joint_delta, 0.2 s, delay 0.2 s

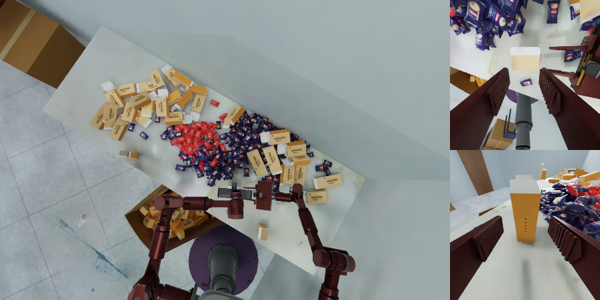R joints 22 94 101 49 -116 -73 44, 510 43 86, -20 93 -31, 98 21 -2, 56. L joints -21 85 -20 -77 -86 110 -85, 501 117 204, -5 0 -100, 22 -97 -1, 36. Camera 585 188 1441, 10 3 -99, 29 -96 0

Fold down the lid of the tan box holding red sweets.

done
